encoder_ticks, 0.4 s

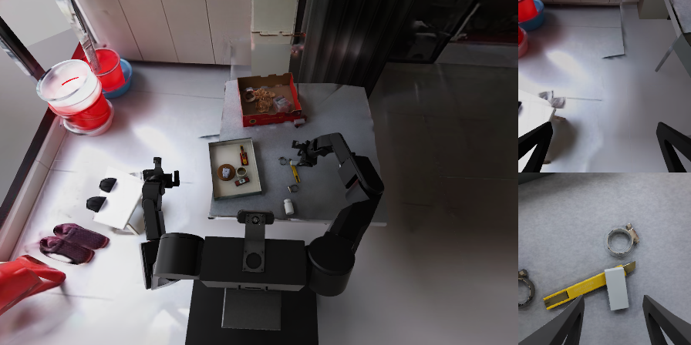R joints -64 29 70 -45 -40 67 29, 547 -182 62, 5 50 -87, 99 -10 1, 54. L joints 2 -23 20 102 26 -13 -59, 432 408 100, 78 3 -62, 2 -100 -3, 99. Camera -160 -11 1255, 47 1 -88, 4 -100 1
1321,2380,2841,1535,1594,2816,2378,54,2066,1786,2277,3204,2340,1901,1380,99

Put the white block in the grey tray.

1284,2314,2897,1644,1865,2886,2072,53,2066,1786,2277,3204,2340,1901,1380,99
